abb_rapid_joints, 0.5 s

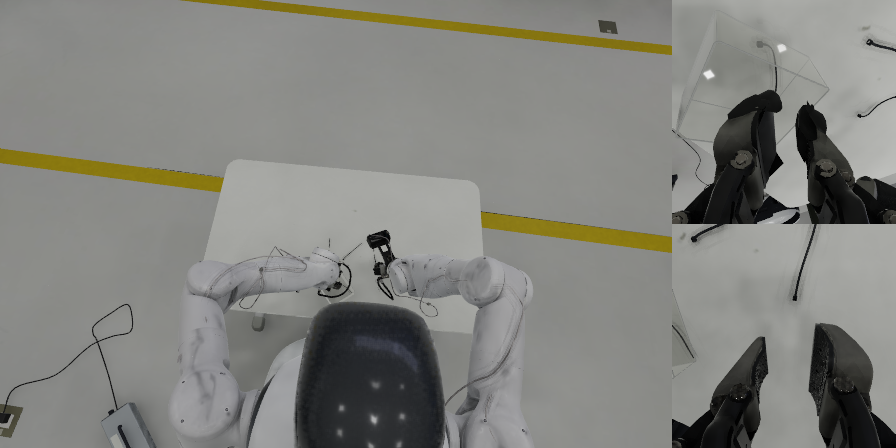R joints 4 -82 -66 -81 53 11 -4, 485 -93 91, 42 26 -87, 46 -89 -4, 29. L joints 25 -69 16 -78 -124 27 41, 427 56 72, 21 -15 -97, 94 -26 24, 10. Camera 26 37 1359, 42 3 -91, 10 -99 2
T_ROB_R: MoveAbsJ [4.2,-82.4,-66.0,-81.4,53.2,11.3,-4.1], vmax, fine, tool0;
T_ROB_R: g_MoveTo 28.9;
T_ROB_L: MoveAbsJ [25.0,-68.6,15.7,-78.1,-123.7,26.8,41.0], vmax, fine, tool0;
T_ROB_L: g_MoveTo 10.4;

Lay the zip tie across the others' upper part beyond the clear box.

T_ROB_R: MoveAbsJ [6.4,-80.2,-67.7,-86.5,45.4,9.9,-6.9], vmax, fine, tool0;
T_ROB_R: g_MoveTo 30.4;
T_ROB_L: MoveAbsJ [26.4,-69.6,14.6,-76.9,-123.5,26.3,41.3], vmax, fine, tool0;
T_ROB_L: g_MoveTo 10.1;
